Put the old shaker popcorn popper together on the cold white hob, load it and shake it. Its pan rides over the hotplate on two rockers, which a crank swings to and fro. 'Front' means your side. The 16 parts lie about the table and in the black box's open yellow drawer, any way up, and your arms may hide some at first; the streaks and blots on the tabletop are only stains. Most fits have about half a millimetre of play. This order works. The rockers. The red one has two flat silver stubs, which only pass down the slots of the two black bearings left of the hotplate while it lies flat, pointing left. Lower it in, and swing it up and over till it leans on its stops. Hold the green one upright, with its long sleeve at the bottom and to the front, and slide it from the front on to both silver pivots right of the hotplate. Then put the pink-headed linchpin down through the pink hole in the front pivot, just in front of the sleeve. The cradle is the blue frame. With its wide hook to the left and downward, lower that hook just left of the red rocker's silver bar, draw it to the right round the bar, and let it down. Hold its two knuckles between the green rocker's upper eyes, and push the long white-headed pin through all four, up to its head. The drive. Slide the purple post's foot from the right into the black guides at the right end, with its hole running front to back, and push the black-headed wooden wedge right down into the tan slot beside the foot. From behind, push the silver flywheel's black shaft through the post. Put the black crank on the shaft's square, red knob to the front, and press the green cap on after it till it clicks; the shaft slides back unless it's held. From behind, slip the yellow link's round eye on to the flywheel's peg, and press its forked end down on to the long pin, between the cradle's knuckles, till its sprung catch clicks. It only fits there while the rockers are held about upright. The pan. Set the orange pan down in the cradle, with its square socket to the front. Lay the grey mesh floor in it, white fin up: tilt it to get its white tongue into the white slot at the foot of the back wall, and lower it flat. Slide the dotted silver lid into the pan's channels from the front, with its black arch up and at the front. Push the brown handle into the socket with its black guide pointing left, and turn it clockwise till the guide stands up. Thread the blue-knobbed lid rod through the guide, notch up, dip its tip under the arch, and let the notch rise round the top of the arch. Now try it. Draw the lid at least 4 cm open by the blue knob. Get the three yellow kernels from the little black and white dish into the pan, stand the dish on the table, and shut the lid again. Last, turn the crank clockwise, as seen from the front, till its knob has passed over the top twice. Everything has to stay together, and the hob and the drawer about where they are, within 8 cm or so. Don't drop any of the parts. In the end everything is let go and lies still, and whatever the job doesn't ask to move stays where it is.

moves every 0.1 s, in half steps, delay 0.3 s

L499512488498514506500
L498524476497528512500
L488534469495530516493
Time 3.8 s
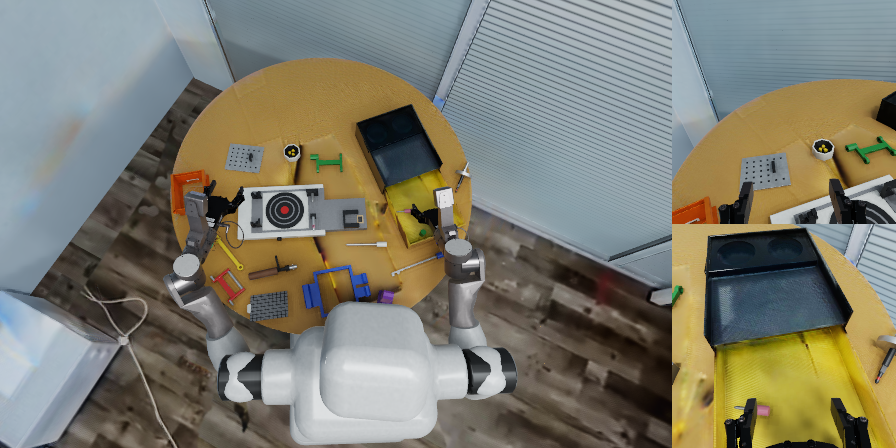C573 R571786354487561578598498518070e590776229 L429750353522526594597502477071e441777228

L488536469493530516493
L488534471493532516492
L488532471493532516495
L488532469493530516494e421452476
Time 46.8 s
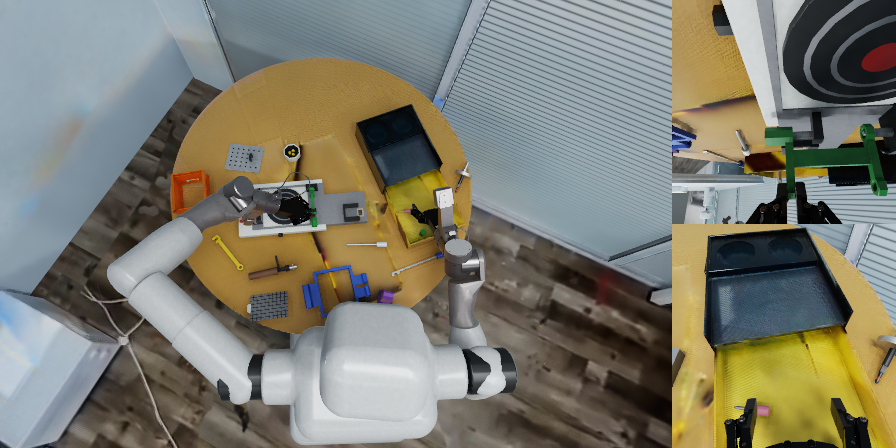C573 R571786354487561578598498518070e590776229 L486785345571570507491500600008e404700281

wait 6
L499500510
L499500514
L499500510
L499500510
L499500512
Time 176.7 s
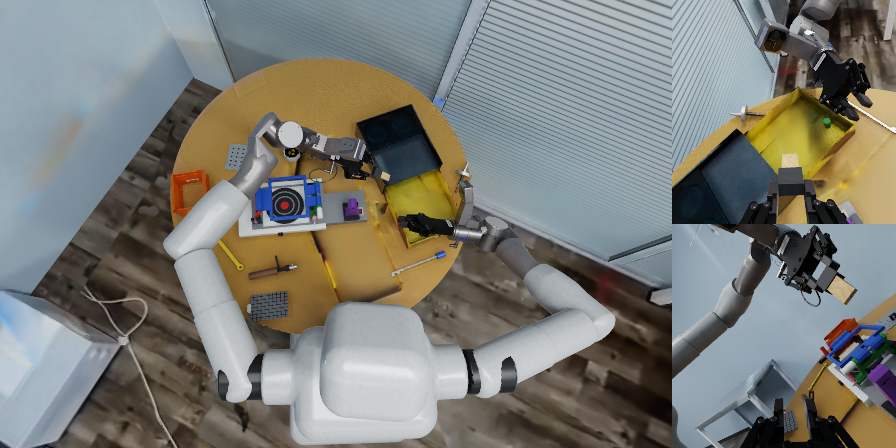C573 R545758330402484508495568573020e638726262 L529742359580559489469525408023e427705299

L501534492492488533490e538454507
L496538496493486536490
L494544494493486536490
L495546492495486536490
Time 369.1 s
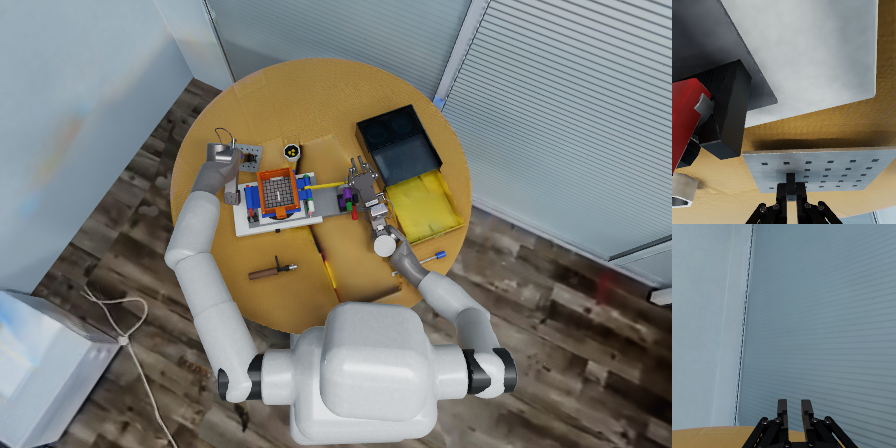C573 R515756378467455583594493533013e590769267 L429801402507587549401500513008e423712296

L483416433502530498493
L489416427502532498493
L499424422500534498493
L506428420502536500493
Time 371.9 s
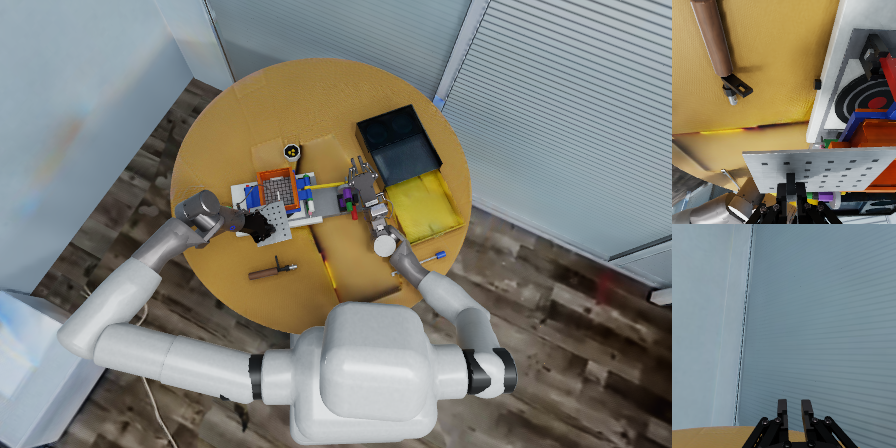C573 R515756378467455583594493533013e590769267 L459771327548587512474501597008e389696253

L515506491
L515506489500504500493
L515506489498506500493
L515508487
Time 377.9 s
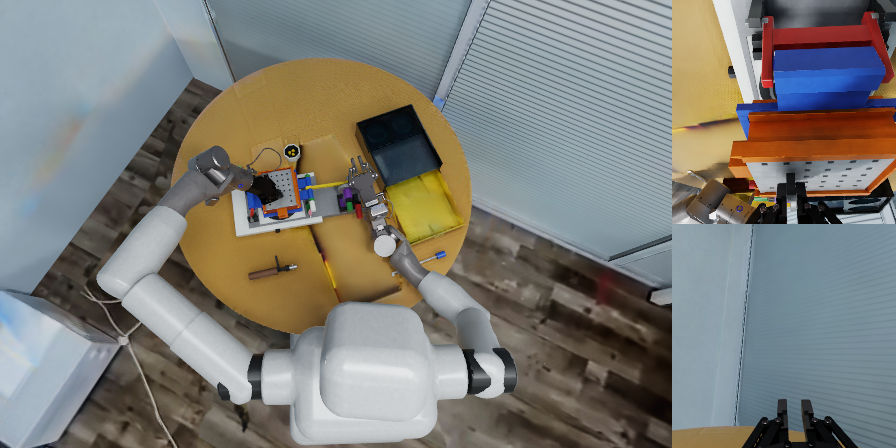C573 R515756378467455583594493533013e590769267 L461774356550586509481501598008e404693279

hold
L500500500500500500514
L500500500500500500509
L500500500500500500507
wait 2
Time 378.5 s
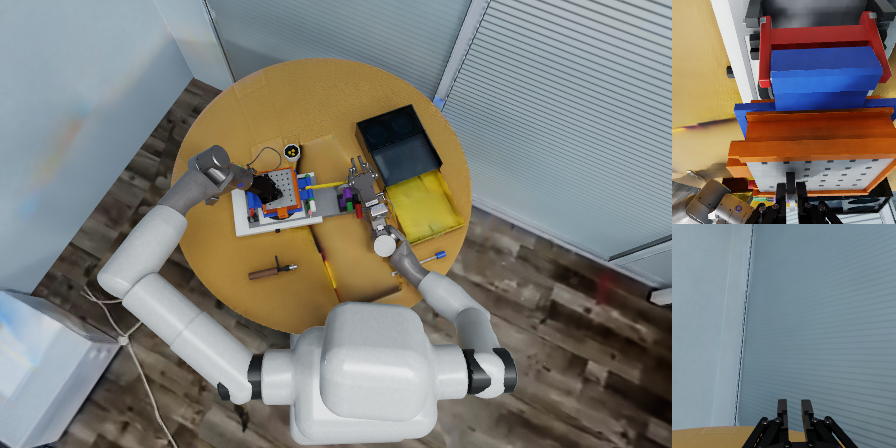C573 R515756378467455583594493533013e590769267 L461774356550586509481501598013e404693280

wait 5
L500482500
L500464500
L500454498502494496500
L500456494503488492500
L499466488503480488500
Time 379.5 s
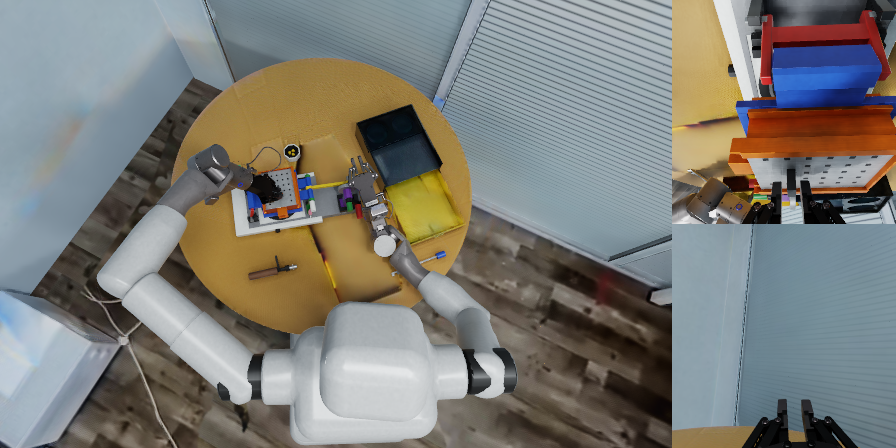C573 R515756378467455583594493533013e590769267 L461772356550586509481501598017e403693279

L499474484503476484500
L500484478501472482500
L500490478501468482500
L500496476499468484500
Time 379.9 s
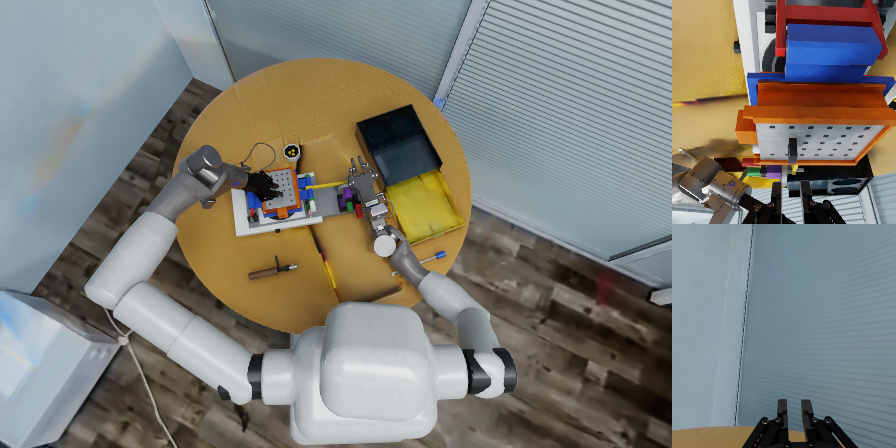C573 R515756378467455583594493533013e590769267 L461765355554582516470501596017e399692273

L500498474497468486500
L502500474495466488500
L502502474493466489500
L500504472491468491500
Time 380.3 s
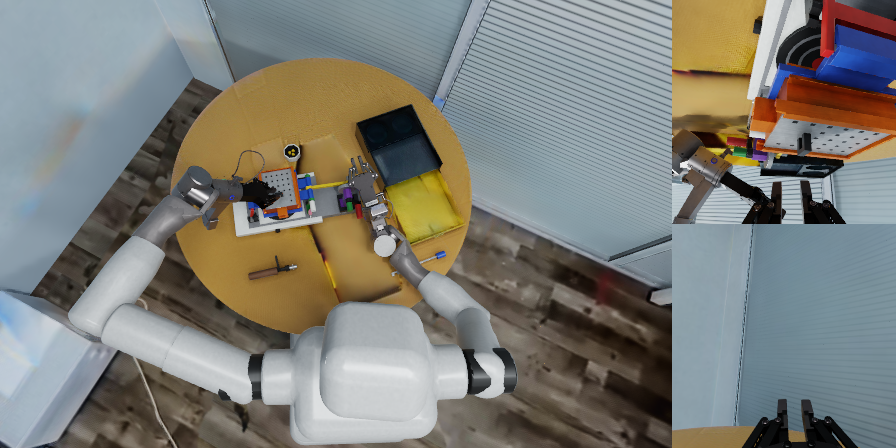C573 R515756378467455583594493533013e590769267 L460763351558576530449506586017e392696261

L500504474488468493500
L500506474486466495500
L502506474486468497500
L502508472484470497505
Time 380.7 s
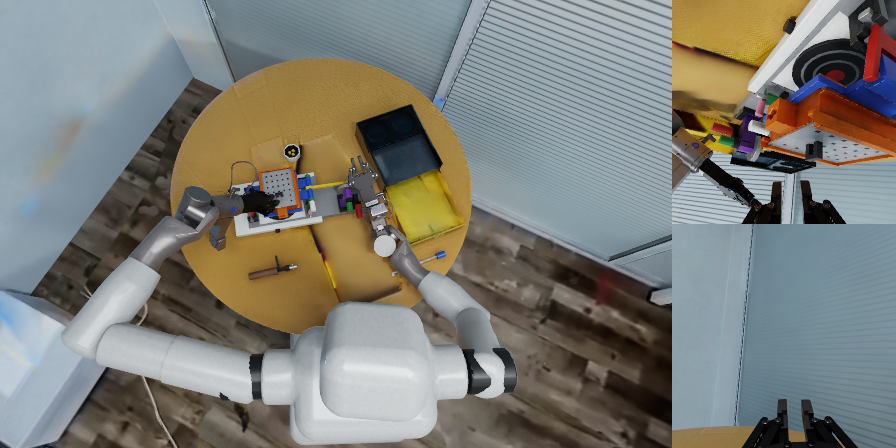C573 R515756378467455583594493533013e590769267 L460763348555574539432513572017e388699253

L500508474484470499505
L498510476482470501500
L500510476480472503500
L500512476478474504500
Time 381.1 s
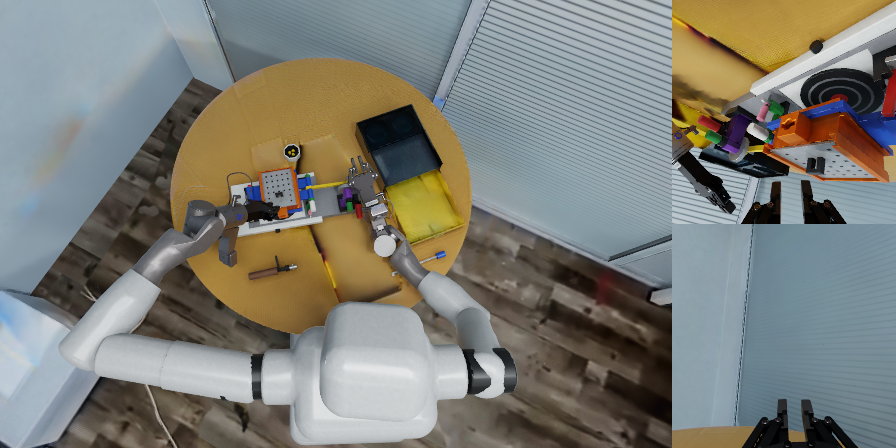C573 R515756378467455583594493533013e590769267 L460765343547577544417522551018e387701247

L502512476478476504500
L500514476476476504500
L500516476474478506500
L498518478471480508500e510496535
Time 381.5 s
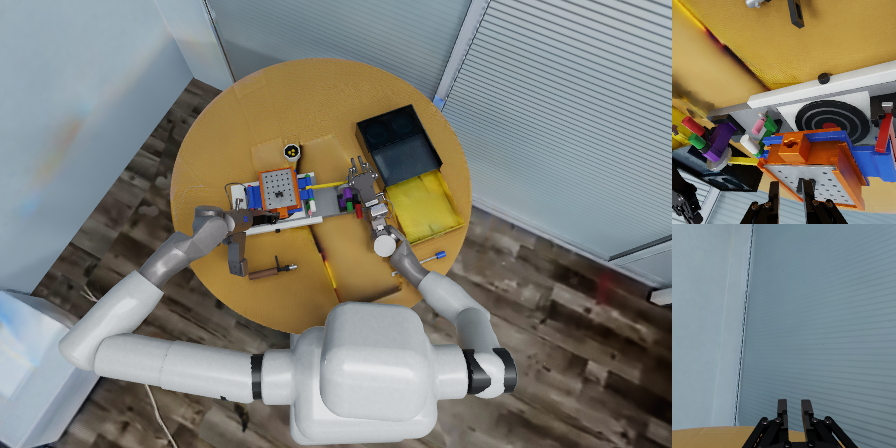C573 R515756378467455583594493533013e590769267 L459768338536585540407528524021e387700248

L495520480471480508500e511496537
L500522478470482506500
L498524478469484508500
L495526480467486508505
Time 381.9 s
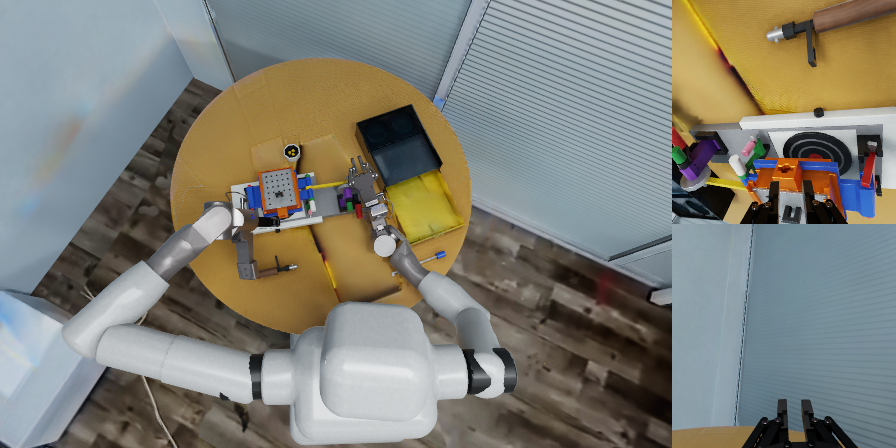C573 R515756378467455583594493533013e590769267 L458771332526593526404527503021e389698254

L496526478467488508505
L494528477465490510500
L494532475465492510500
L492536475463494507500
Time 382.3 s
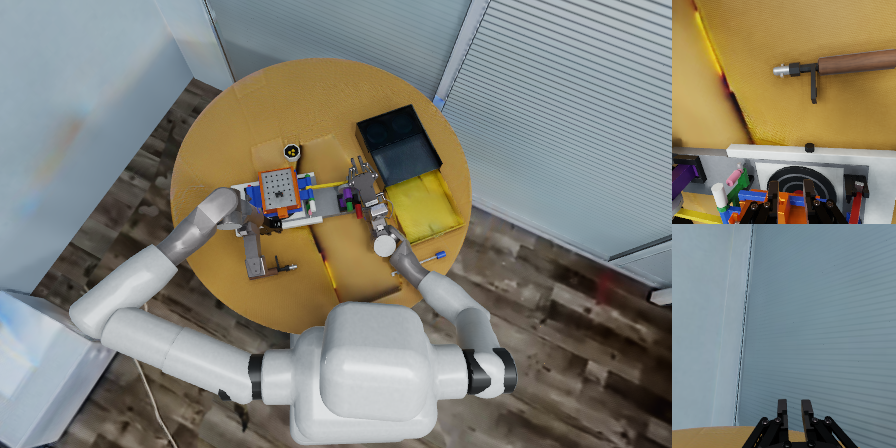C573 R515756378467455583594493533013e590769267 L458776327520598507403521486024e393696263

L494538474464496505500
L492540477466498506500e548478558
L493536479470500506500e550478554
L487528487477500506500
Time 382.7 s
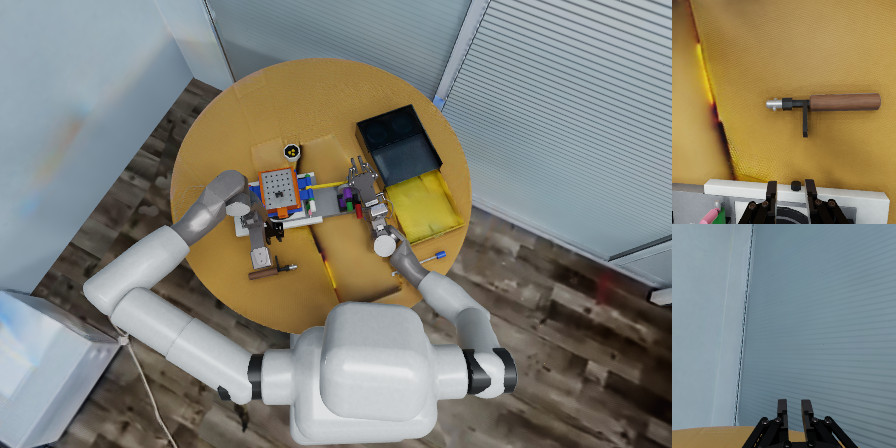C573 R515756378467455583594493533013e590769267 L458781322516598485403513478026e398694272

L493524489484502505500
L495522488486502503500
L497518490488502501500
L495518492490500501500e523498520
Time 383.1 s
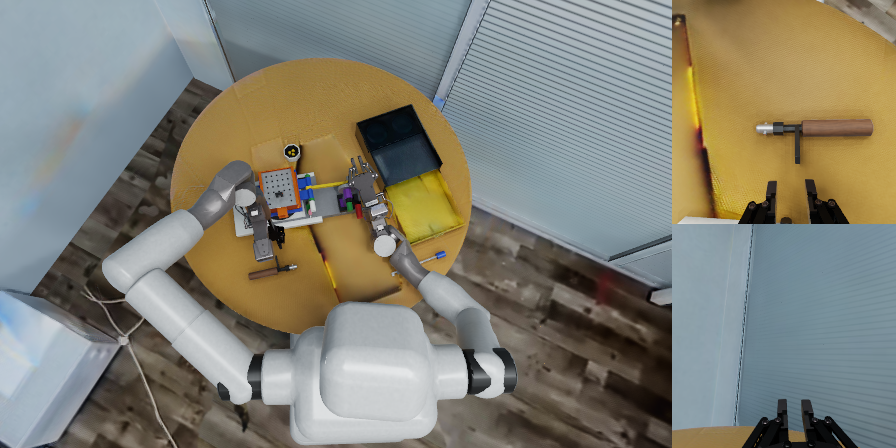C573 R515756378467455583594493533013e590769267 L458787318514593465403506475026e406691282

L497516492490500501500e523496520
L495514492490502501500
L494514494490502501500
L496512494494500502500
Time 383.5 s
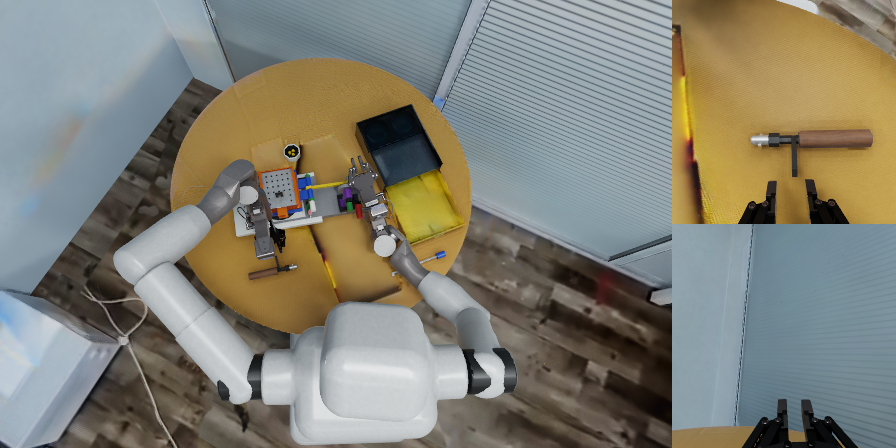C573 R515756378467455583594493533013e590769267 L457791316513589457403503476026e410692286

L498506498
hold
hold
hold
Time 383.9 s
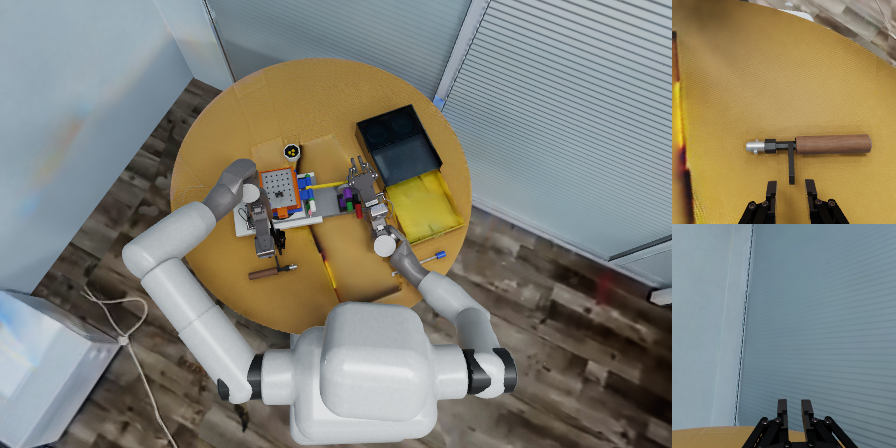C573 R515756378467455583594493533013e590769267 L457793314512587452403501477026e413693289

L501514490500500502493
L503526484500502502493
L503526480498502500495
L503514488
L503512492
L505512492
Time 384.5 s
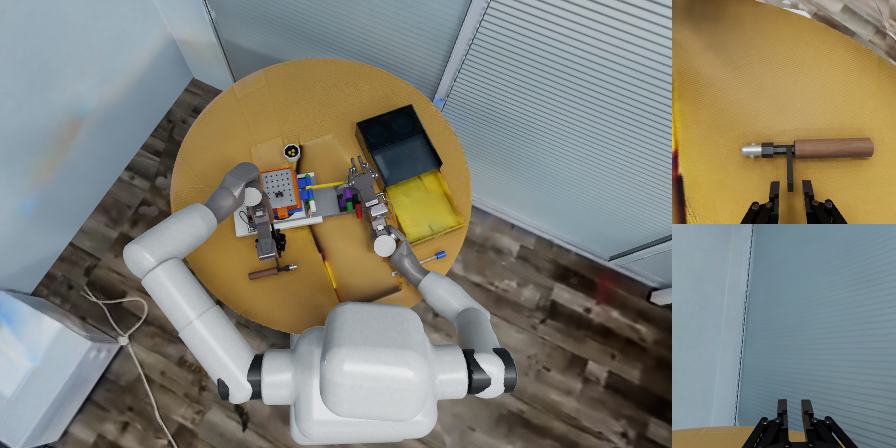C573 R515756378467455583594493533013e590769267 L457796313511587452403500477020e413694289

L505514490
L505512490
L503512490500500500492
L503512490500500500492
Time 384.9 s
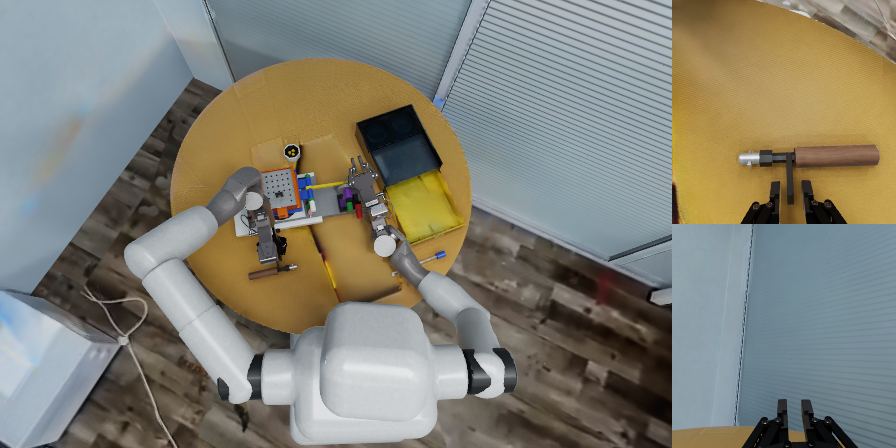C573 R515756378467455583594493533013e590769267 L457799311511587451403500477019e413696289

L502508494500500498494
L502502496500500498487
L502500498500502500488
L502500500500502500495
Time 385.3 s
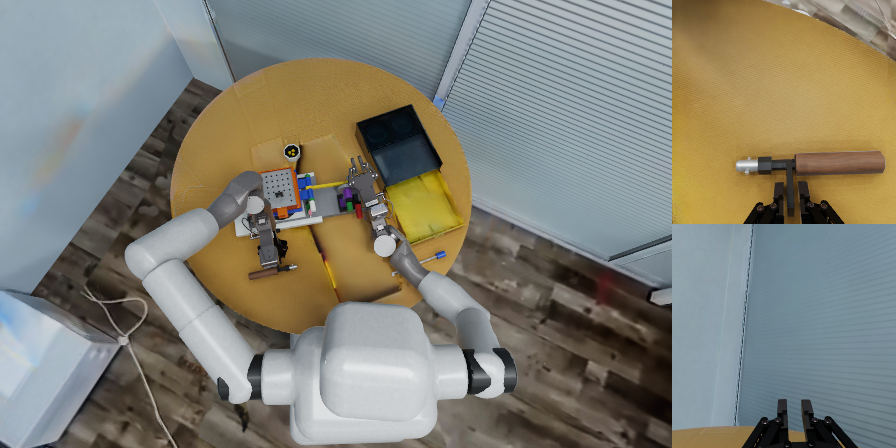C573 R515756378467455583594493533013e590769267 L458802310511587451403500477012e412697289

L502500500500500500495
L500500500500500500495
hold
hold
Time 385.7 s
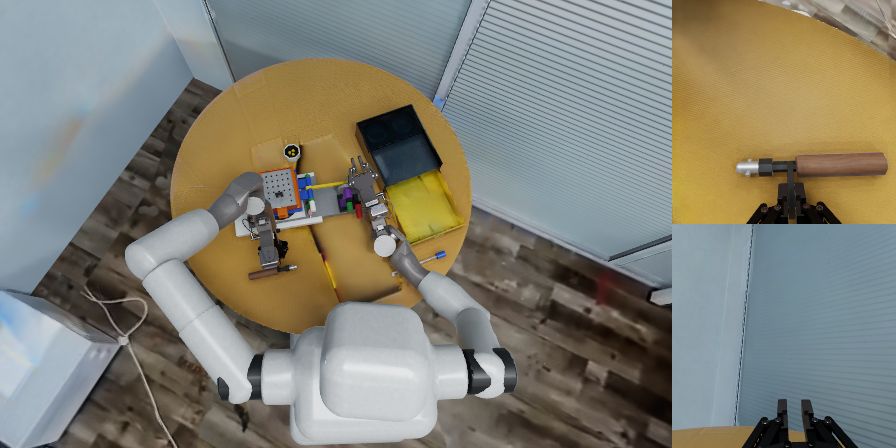C573 R515756378467455583594493533013e590769267 L458802309511587451403500477006e412697289

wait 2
L500482502500498498495
L500466502498496498495
L502462506496490494495
L500470506495484492495
L495480510493476489495
L497484512493470487495
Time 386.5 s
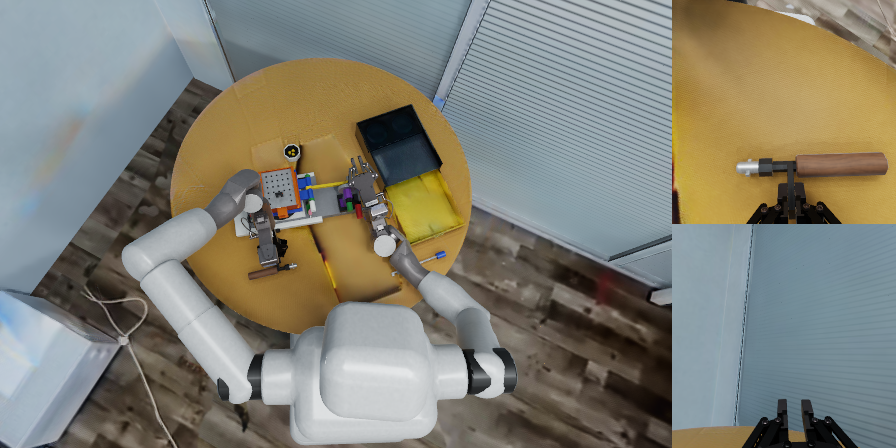C573 R515756378467455583594493533013e590769267 L459798309514586450403501475006e411696288

L497488514491468485495
L497490512489468485495e473524478
L495494512491468485495e472528476
L501492512491468483495
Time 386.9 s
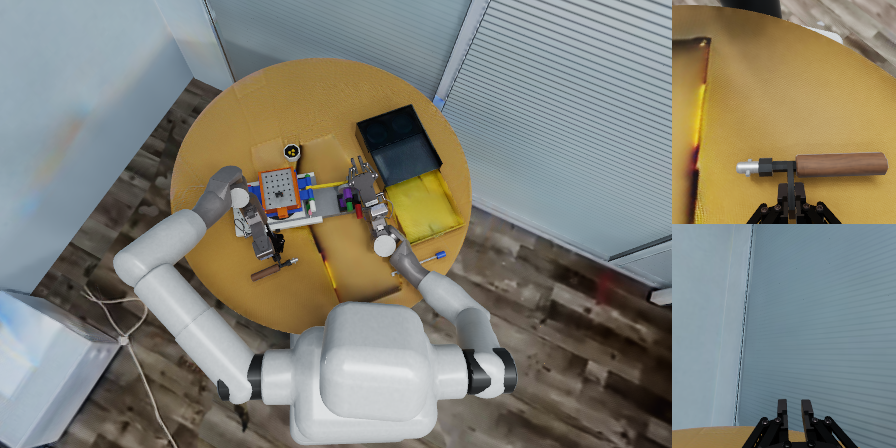C573 R515756378467455583594493533013e590769267 L459793311530581450410508458006e408696285

L501490512489468485495
L497490512489468485495
L495492510489468485495
L497494510489468485495e474526470
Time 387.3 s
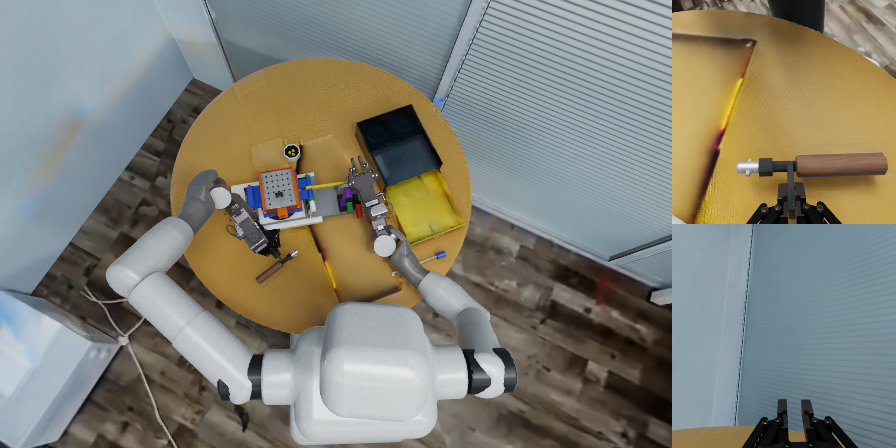C573 R515756378467455583594493533013e590769267 L460791313550573453423514438006e404700281

L497492510491470485495e474526468
L501490512491468483495
L501488514489468485495
L499490510489468485495
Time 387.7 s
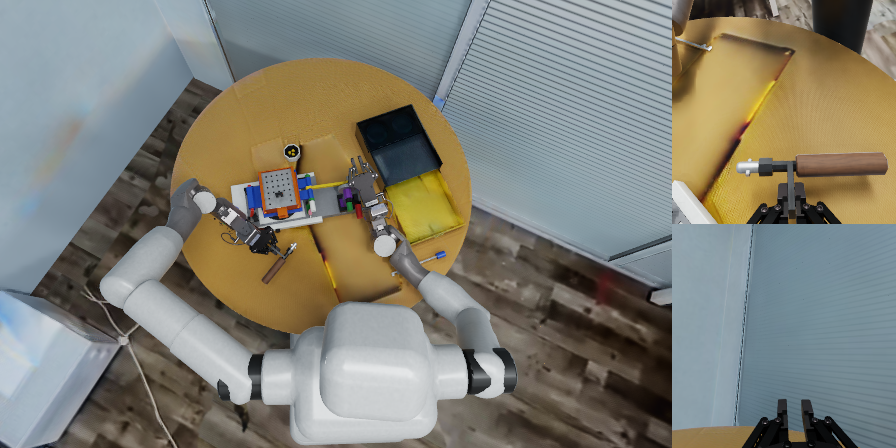C573 R515756378467455583594493533013e590769267 L460789315567563461440516422006e400703276

L501490510491468485495
L501492508489470483495
L501490508489470483495
L499492508489468485495e479518458
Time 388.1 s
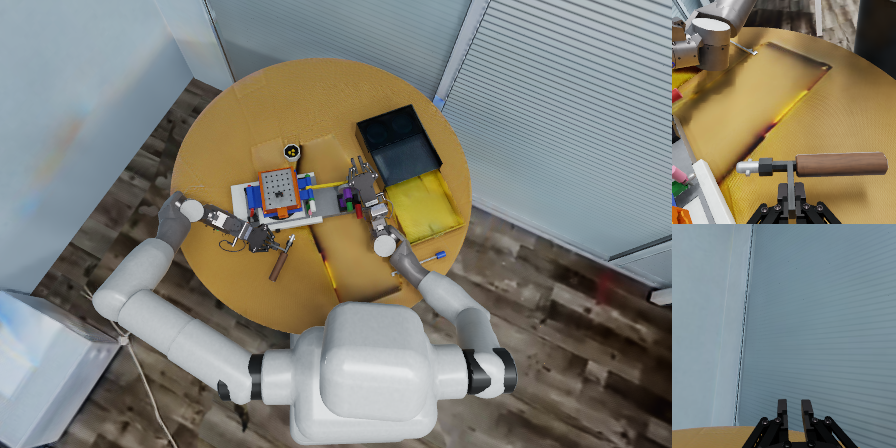C573 R515756378467455583594493533013e590769267 L460786319581552474461515409006e395706270

L500490506489468485495e479518454
L501488508489470483495
L503488510489470483495
L501490510489468483495
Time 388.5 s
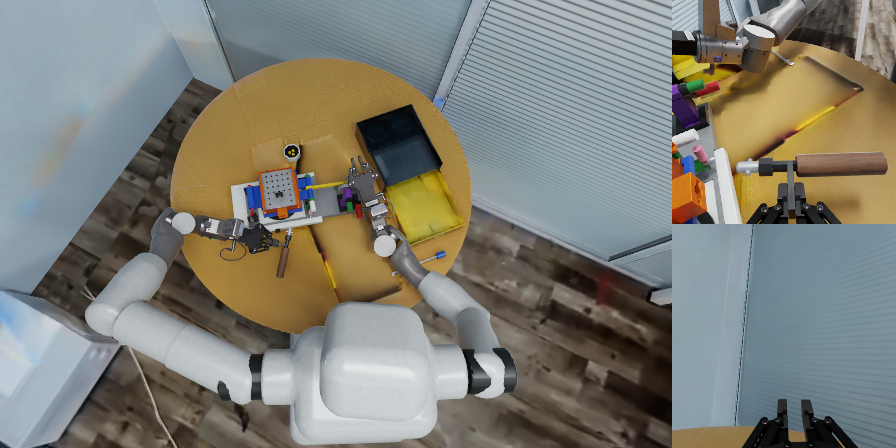C573 R515756378467455583594493533013e590769267 L460784321590542490484511402006e392708263

L501490508489470483495
L502492506489470483495
L502494502493482491495
L500500494496496498495
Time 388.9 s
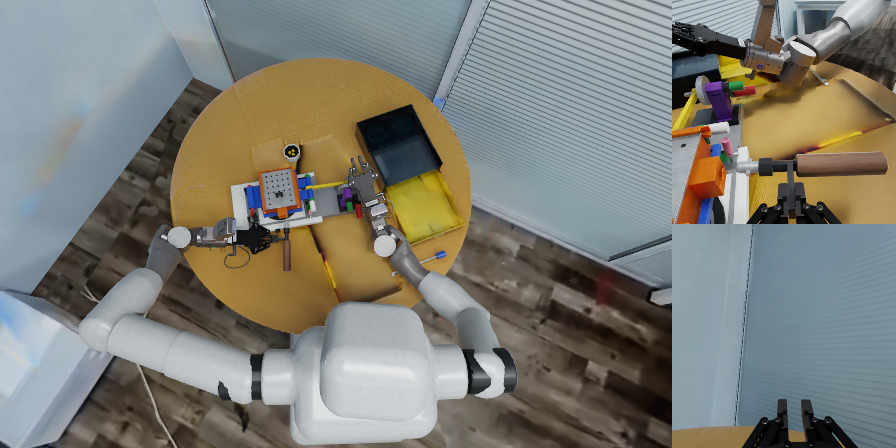C573 R515756378467455583594493533013e590769267 L461782324595530509508504400006e389710256

hold
hold
hold
hold
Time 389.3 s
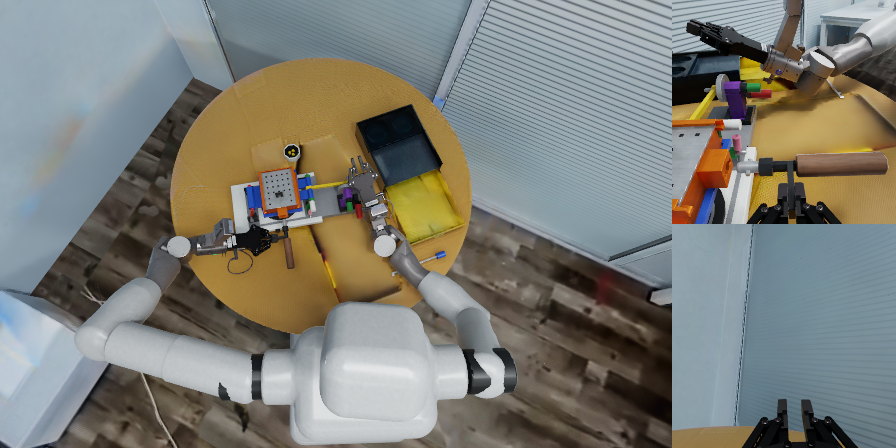C573 R515756378467455583594493533013e590769267 L461781324595526517518499402006e388710253

L497500508500500498495
L497502514500500496495
L497504514
L497502510
L497498512
L497498512
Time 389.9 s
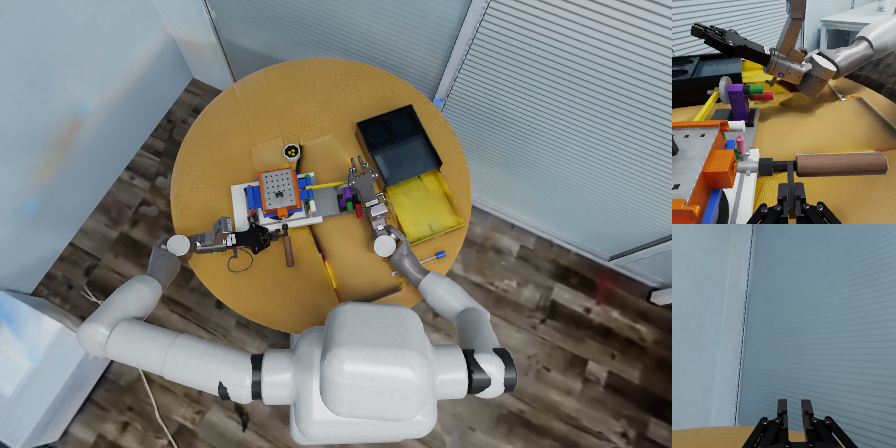C573 R515756378467455583594493533013e590769267 L460781326596524517518499402006e389710255

L499500514
L499500516
L497500516
L497500516
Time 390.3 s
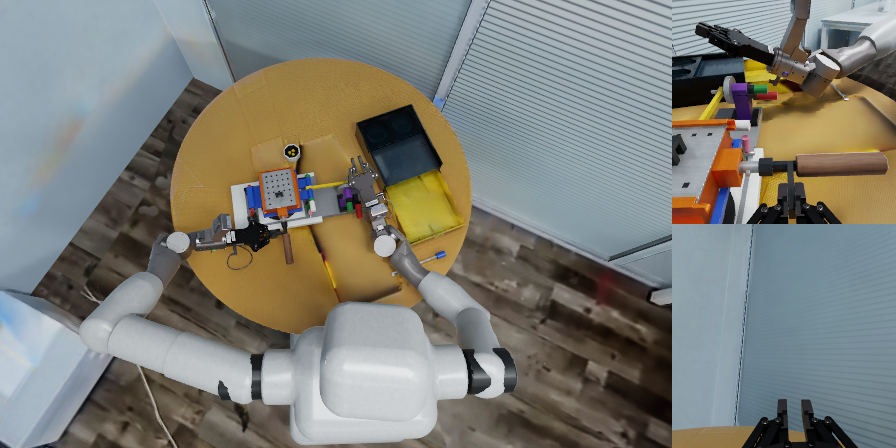C573 R515756378467455583594493533013e590769267 L460781328596524517518499402006e389711256

L497500510
L499500510
L499500514
L497500512
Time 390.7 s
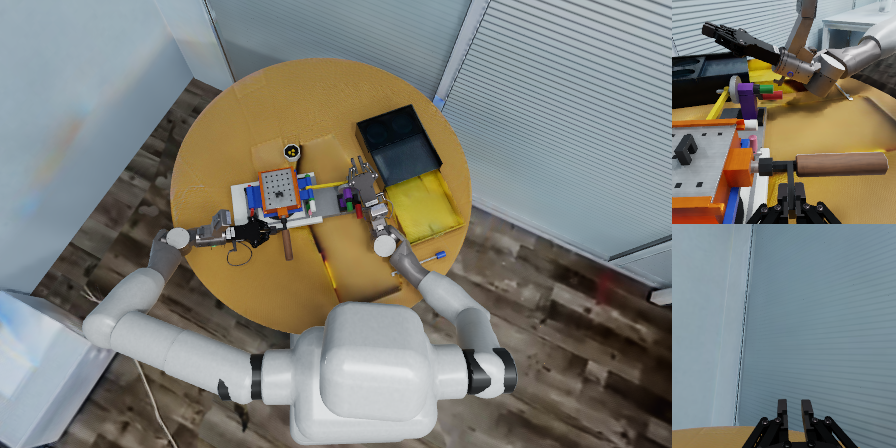C573 R515756378467455583594493533013e590769267 L460781330596524517518499402006e390711259

L500500504e498508496
hold
hold
hold
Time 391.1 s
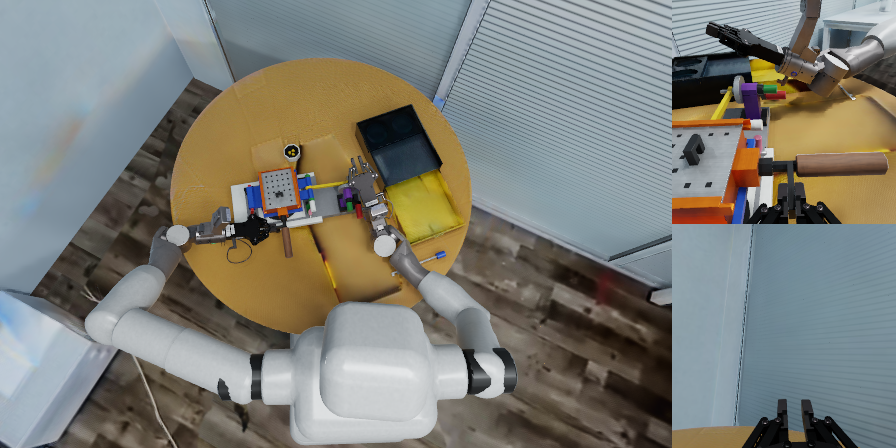C573 R515756378467455583594493533013e590769267 L459781332596524517518499402006e391712260

hold
L500498500497500514495
L502496500496500528495
L502492500496498532495
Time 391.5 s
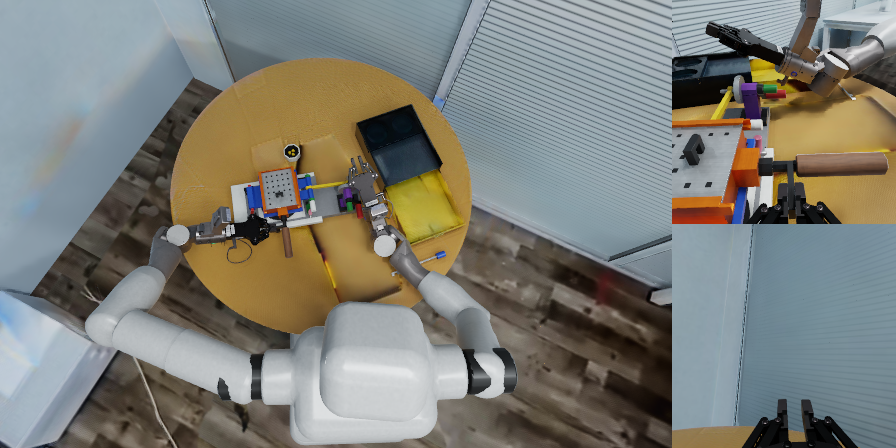C573 R515756378467455583594493533013e590769267 L459781332596524517518499402006e390712259

L502490500494498532495
L502490500494500532495
L502490500494500532495
L502490500496500534495
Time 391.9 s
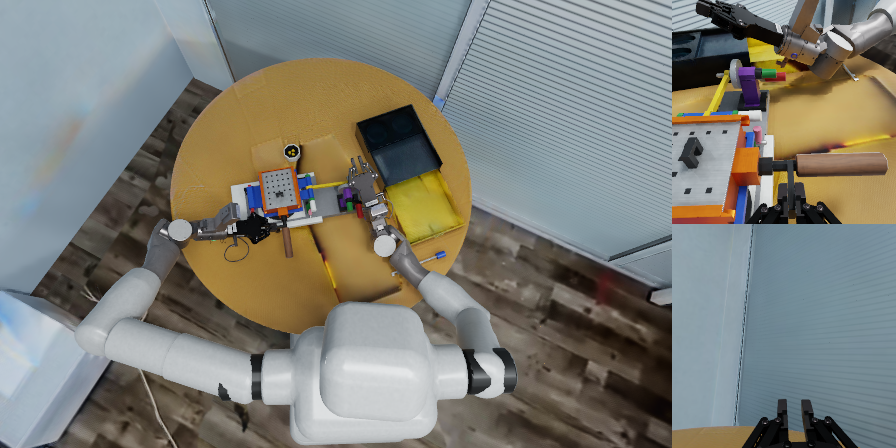C573 R515756378467455583594493533013e590769267 L459781332589542516518500402006e388708254

L504492500496500534495
L504492500494500532495
L504492500494500532495
L504492500496502534495
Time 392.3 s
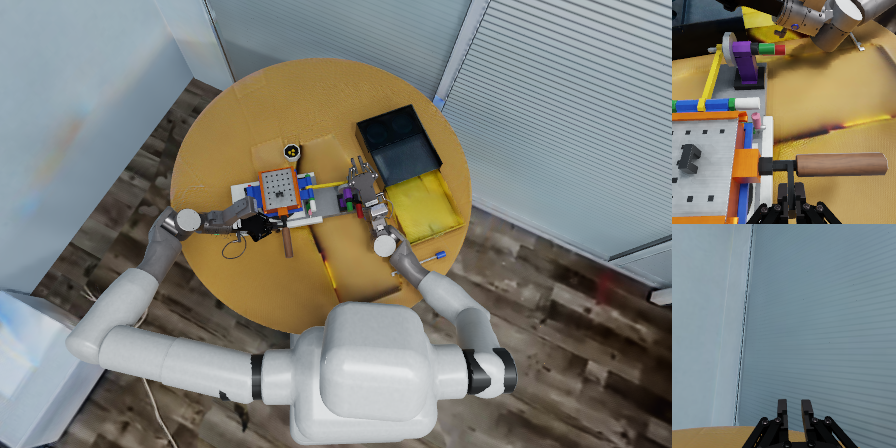C573 R515756378467455583594493533013e590769267 L460779333577562514519500402006e387704251

L506492500496502534495
L506492500494502534495e510490531
L506492500494502534495e513490537
L510494501494500532495
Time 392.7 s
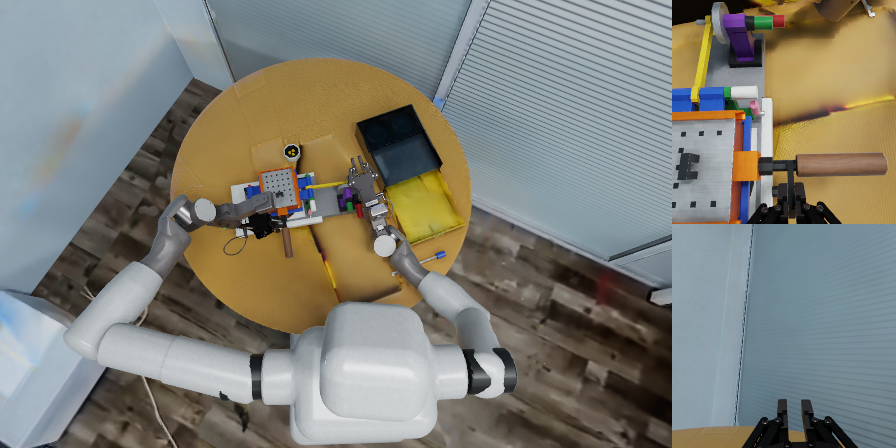C573 R515756378467455583594493533013e590769267 L460778333560579511519500402006e388701253

L510496501494502532495
L508496501494502534495
L508496501496502534495
L508496501496502534495
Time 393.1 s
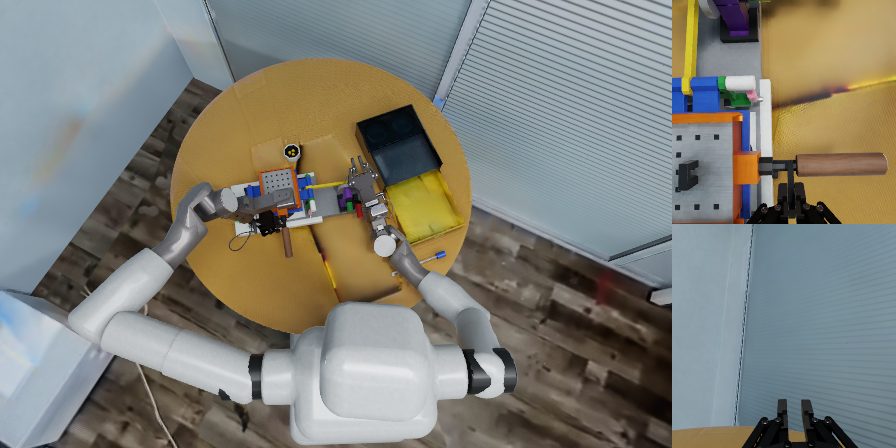C573 R515756378467455583594493533013e590769267 L461777333540592507519499402006e391698261

L508496501494502534495
L508496501494502534495
L508498503494502534495
L508498503494500534495
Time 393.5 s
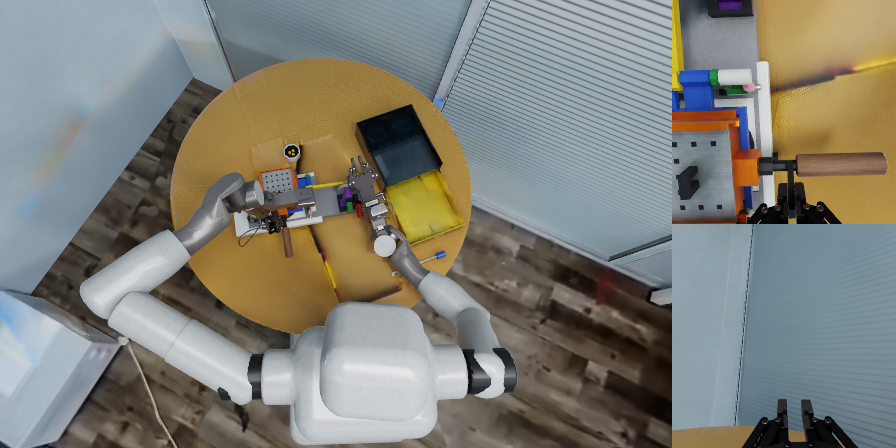C573 R515756378467455583594493533013e590769267 L462776333520598504519500402006e397692270

L508498503494500534495
L508500503494502534495
L508500503494502534495e597446545
L504500502497502520495e566460525
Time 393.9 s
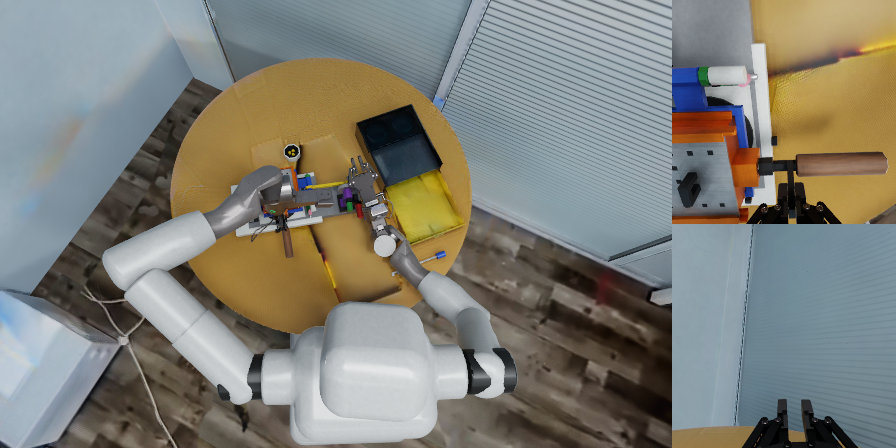C573 R515756378467455583594493533013e590769267 L463776333493600499519500402006e411684283

L500500502499502508495
hold
hold
hold
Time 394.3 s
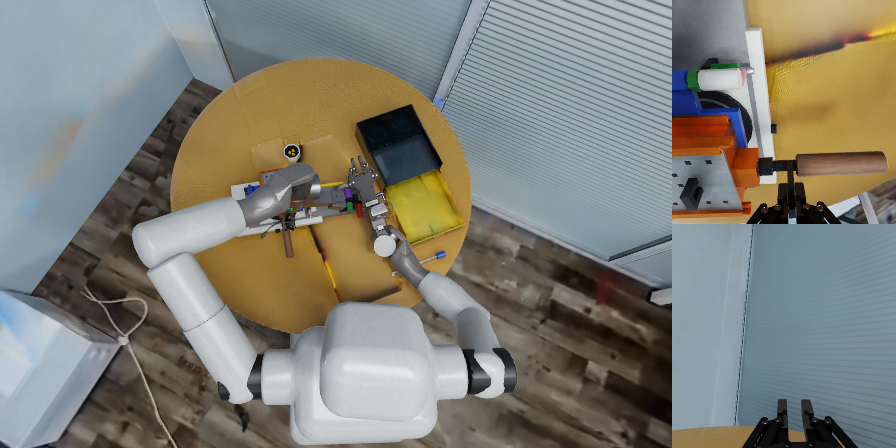C573 R515756378467455583594493533013e590769267 L465775333476597496519500402006e425677290

hold
L500500500500500500514
L500500500500500500509
L500500500500500500506
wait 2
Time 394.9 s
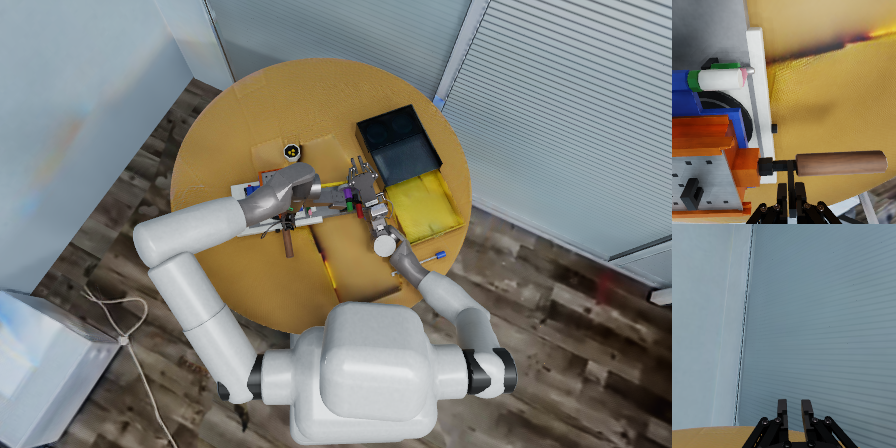C573 R515756378467455583594493533013e590769267 L465775333476597496519500402011e425676290

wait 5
R515504485495494488500 L500488500
R532510470488486475500 L502478500
R547514463486482469500 L504468502
R545512461486482469500 L506464502e523454486
R545512461486482469506 L506456504e529446482
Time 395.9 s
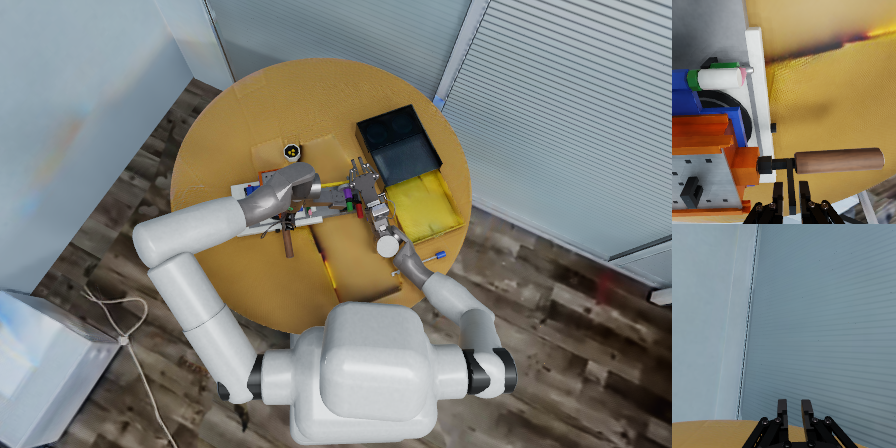C573 R517757377462459583592489537013e595768266 L465774333476597495519500402014e425675290

R545512461486482469506 L499450510
R547516463486482469507 L500468506
R547516463486482469500 L500488504
R547518465486484469500 Le514484495
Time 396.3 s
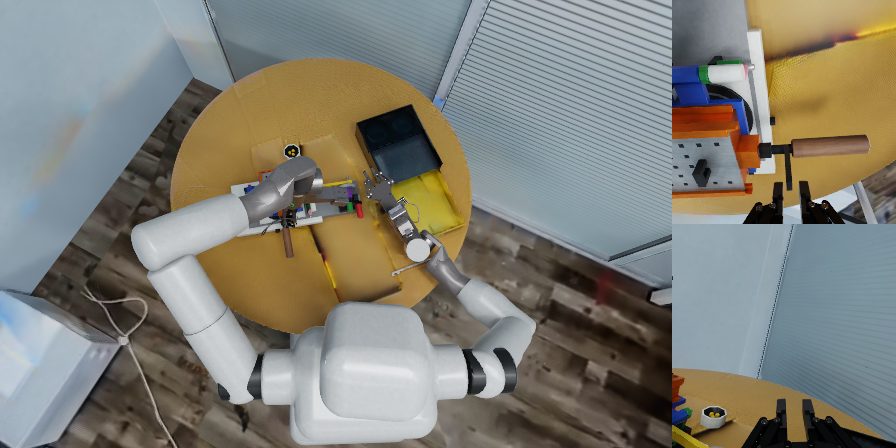C573 R525760369444479580582474551016e616759260 L466767333476597495519499402014e429668287

R547516465488484469500 Le516482495
R545516465488482469500 L496498504
R546516467486482469500
R546516467486482469507
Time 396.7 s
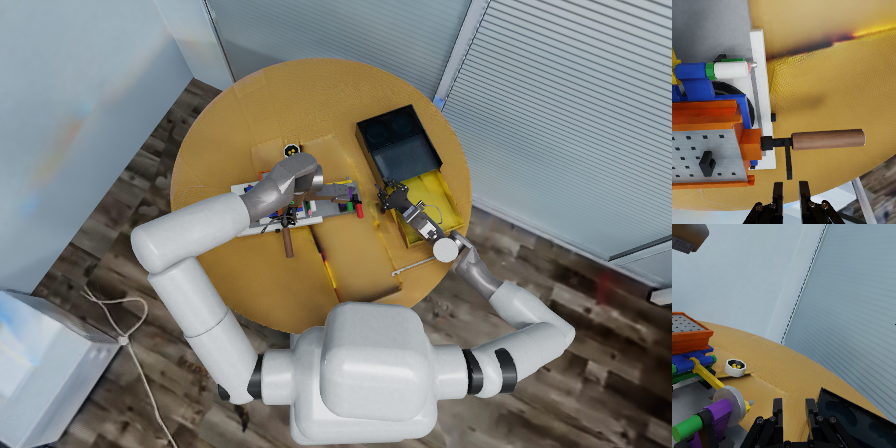C573 R534765362432501573568464564021e631746255 L467765333476597495519500402014e431665286

R546516467488484469507
R548518467488484469506
R546518467486482469500 Le510490497
R546520469486484469500 Le510488497
